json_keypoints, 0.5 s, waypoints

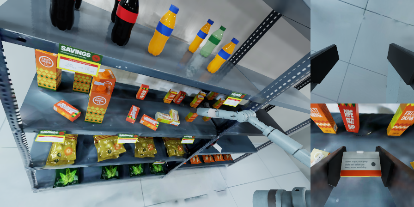R 577 -856 91, 67 -22 -71, -31 -95 0, 48. L 317 418 -360, 24 3 -97, 0 -100 -3, 88. Base. Head -42 52. Camera 333 -26 614, 43 -66 -62, -52 -74 43
{"right": {"points": [497.2, -830.3, 177.2, 587.7, -823.8, 91.6, 566.5, -888.7, 91.4]}, "left": {"points": [288.3, 415.0, -244.1, 317.2, 364.2, -362.0, 317.3, 472.2, -359.0]}, "base": [0.0, 0.0, 0.000], "head": [-0.738, 0.906]}

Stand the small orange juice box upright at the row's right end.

{"right": {"points": [498.3, -830.8, 177.8, 591.4, -816.3, 92.2, 565.0, -897.2, 92.0]}, "left": {"points": [288.1, 415.1, -244.1, 317.1, 364.8, -361.9, 317.3, 471.5, -359.1]}, "head": [-0.738, 0.907]}
